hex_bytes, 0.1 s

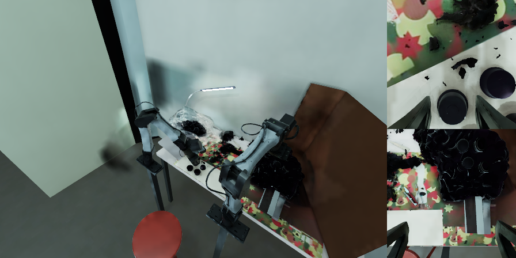R 378 555 543, 29 87 40, 79 1 -61, 98. L 21 844 741, 40 89 22, 47 0 -88, 50. Camera 881, 0 61 79, 100 0 0

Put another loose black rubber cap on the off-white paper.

8008008008008008000008198017A48008008007BD
